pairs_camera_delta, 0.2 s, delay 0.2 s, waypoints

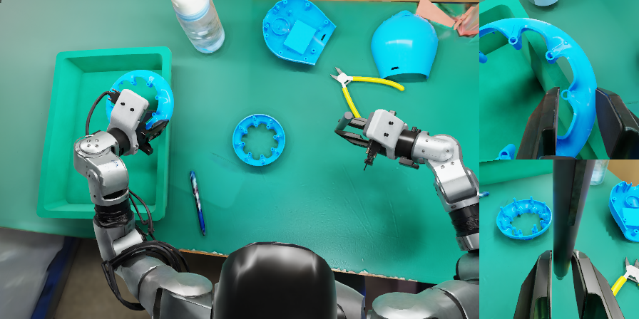R 191 -60 730, -79 -30 54, 39 -92 7, 14. L -160 -81 780, 49 -45 75, 82 53 -22, 28. Camera 851, -13 -12 -98

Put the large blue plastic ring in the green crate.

R: position x=-1 y=+0 z=+0 rotation rx=-0.3 ry=+0.2 rz=-0.2 grip=-14 | L: position x=-35 y=-9 z=+6 rotation rx=-0.8 ry=-2.8 rz=-4.7 grip=-28
